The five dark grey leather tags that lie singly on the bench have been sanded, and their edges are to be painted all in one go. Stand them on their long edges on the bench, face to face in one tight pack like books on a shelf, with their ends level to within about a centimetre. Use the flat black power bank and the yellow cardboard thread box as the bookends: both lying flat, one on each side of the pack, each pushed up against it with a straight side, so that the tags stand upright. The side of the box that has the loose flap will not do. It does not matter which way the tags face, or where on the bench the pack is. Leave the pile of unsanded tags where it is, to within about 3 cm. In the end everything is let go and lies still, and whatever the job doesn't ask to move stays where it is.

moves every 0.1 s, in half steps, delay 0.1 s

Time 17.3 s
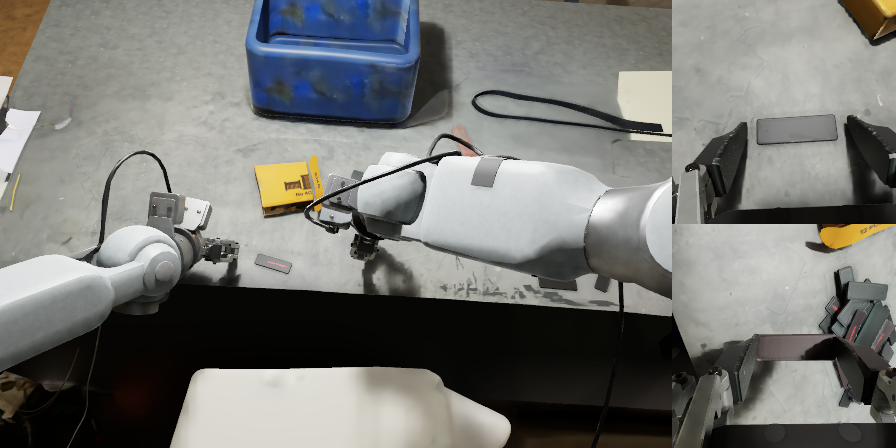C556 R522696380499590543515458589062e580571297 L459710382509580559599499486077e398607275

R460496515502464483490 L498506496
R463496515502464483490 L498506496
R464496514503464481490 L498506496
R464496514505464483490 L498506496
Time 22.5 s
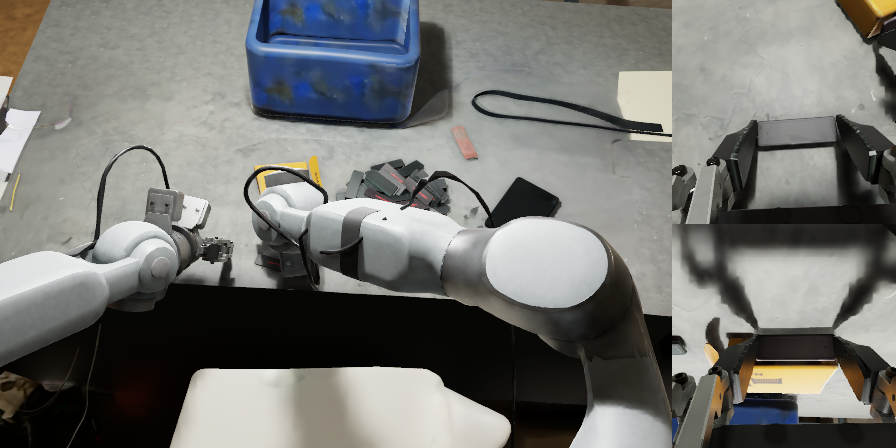C556 R489709396486579560403501477062e562603305 L458707380508582557599500485062e397605275

R499502501e513528501 L501474508
R500504503 L501480508
R502502507 L499484507
R503500505500502500514 L500484506
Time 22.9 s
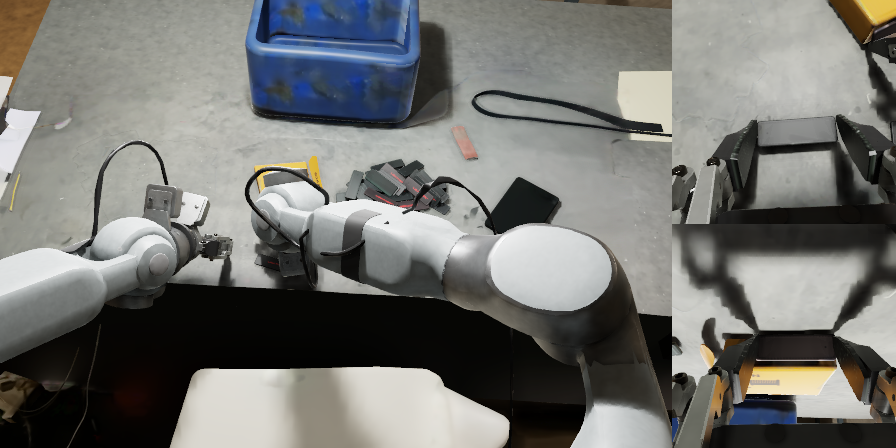C556 R489709397486579560403501477062e563606305 L458705380508581557599500485062e396604274

R500500500500500500513e508518499 L499484507
R500500500500500500510e510516498 L501486508
R501502499 L500490506
R503500500 L500494503
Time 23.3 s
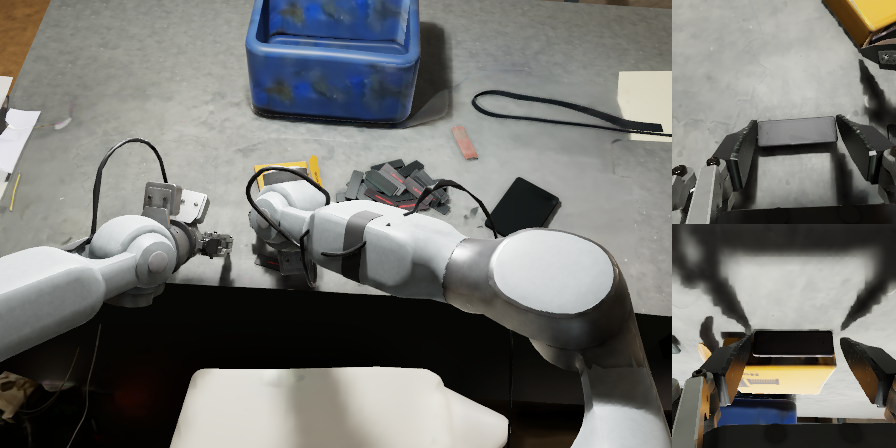C556 R489709397486579560403500477073e564608305 L459704381509581558599500485062e396604274

R503498503 L499496501
hold
hold
hold
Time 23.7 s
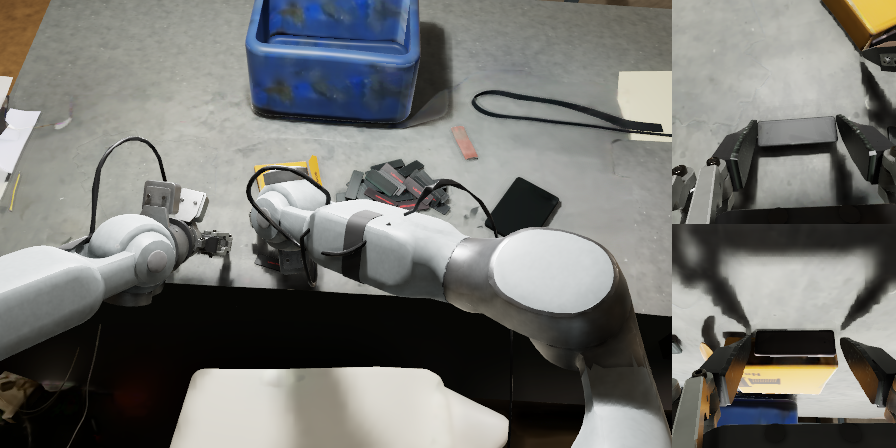C556 R489709397486579560403501477073e564608305 L458703381509581558599500486062e396604274

hold
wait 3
R501492493
R503482487
R509470484499508507500
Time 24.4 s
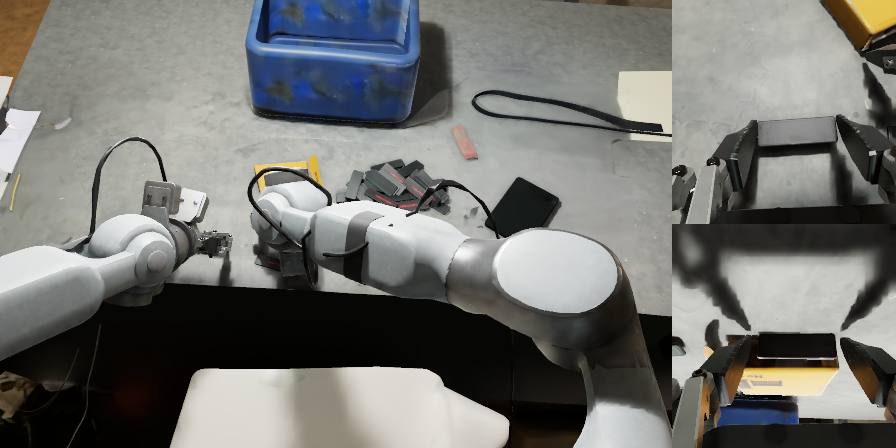C556 R490709396487579560403501477073e566608305 L458703381509581558599500485062e396604274

R517466483498514514500e552502495
R537470479496522520500e577512491
R551478473493528526500
R559486472492526525500
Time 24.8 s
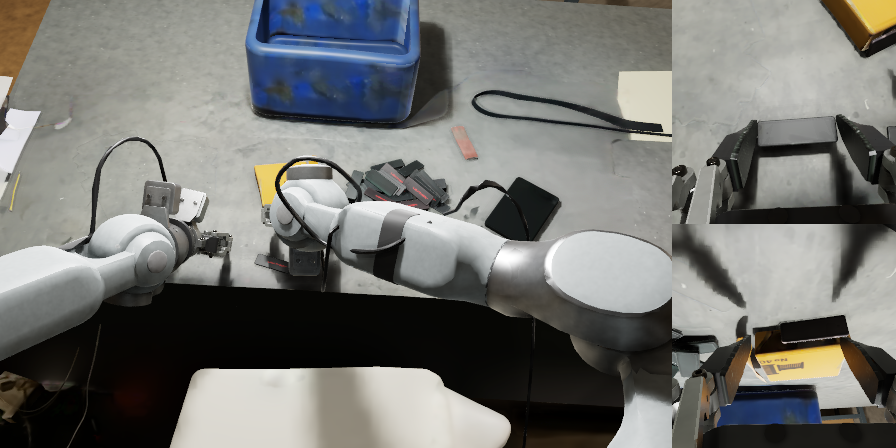C556 R496703393486579560401490490073e576608304 L458703381509581558599500485062e396604274

R564490476493522523500
R556494482494518519500
R556496482495518517500
R557494481494520519500
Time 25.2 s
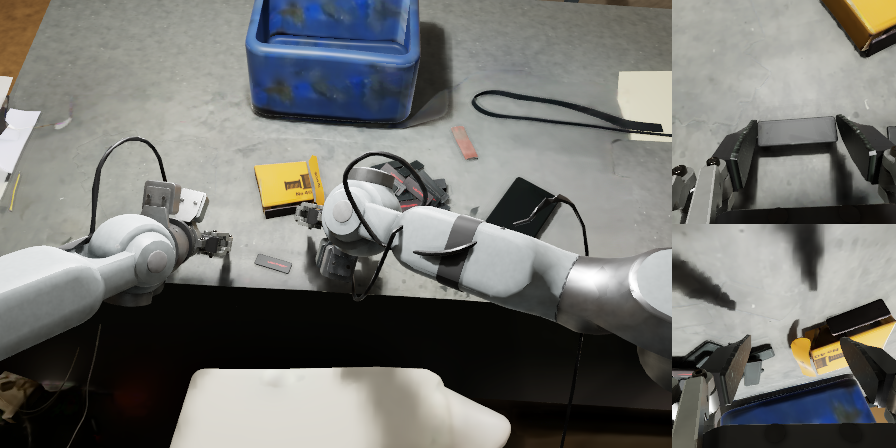C556 R509701389484579559403476507073e592609299 L458703381509581558599500485062e396604274

R554496484494518516500
R554494487494520519500e560520468 L504498501499504504490e510484509
R558494482494522522500e564524461 L509494502498510511490e517478517
R557498487494520516500 L509496502498512514490
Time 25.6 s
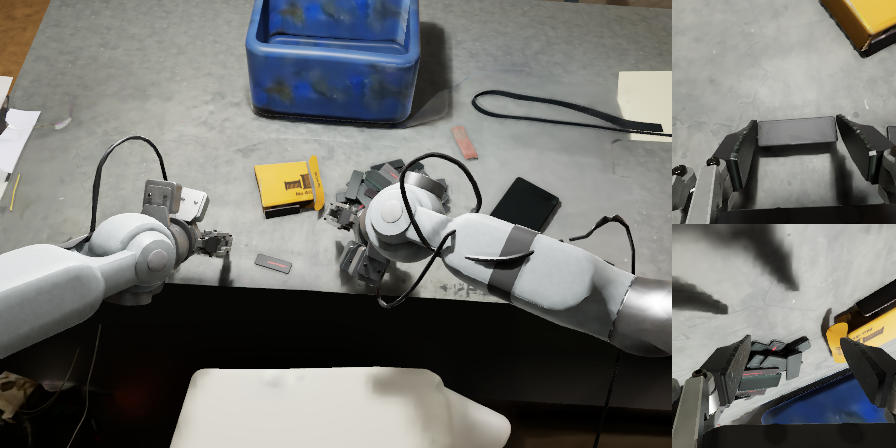C556 R521700386483579558409464522073e604611294 L459703381508581558599502484062e397603275

R551498484494520516500 L513494503498516517490
R556494482493524520500 L517496505496520523490
R553498488494520516500 L520492507497516519490
R549496490495520517500 L525490508497518519490
